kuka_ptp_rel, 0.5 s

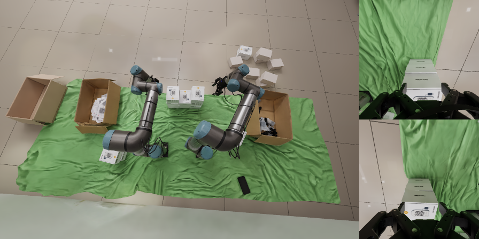R joints 61 -79 81 -80 -69 -121, 565 -281 315, 0 41 -91, -100 0 0, 88. L joints 86 -80 90 -102 -114 85, 569 211 286, 0 -41 -91, 100 0 0, 88. Camera 73 9 1205, 23 1 -97, 2 -100 -1

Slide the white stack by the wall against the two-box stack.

END
